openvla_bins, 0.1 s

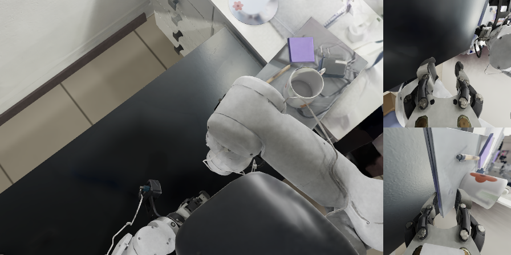R 220 -35 1219, 52 -39 76, 44 -64 -62, 43. L 21 191 1111, 49 -31 81, 49 -67 -55, 43. Camera 1206, 0 -23 -97

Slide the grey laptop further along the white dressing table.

130 124 129 128 129 128 84 128 128 128 128 128 128 94
